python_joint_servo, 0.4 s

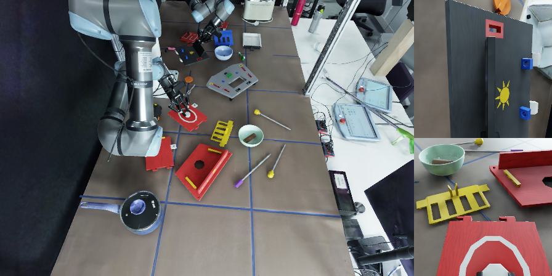R joints -4 -79 125 -125 56 142, 238 -311 82, 54 -42 -73, -62 -79 0, 30. L joints -39 -100 -108 -86 -156 19, 253 310 117, -62 -20 -76, -70 -29 65, 8. Camera 404 -1125 1024, -3 57 -82, 100 7 1
right.servo_j([-0.074, -1.381, 2.190, -2.190, 0.984, 2.486])
right.gripper.move(0.030)
left.servo_j([-0.684, -1.741, -1.882, -1.503, -2.725, 0.338])
left.gripper.move(0.008)

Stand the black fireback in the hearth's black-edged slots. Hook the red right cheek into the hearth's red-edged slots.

right.gripper.move(0.000)
left.servo_j([-0.693, -1.722, -1.988, -1.583, -2.611, 0.258])
left.gripper.move(0.000)
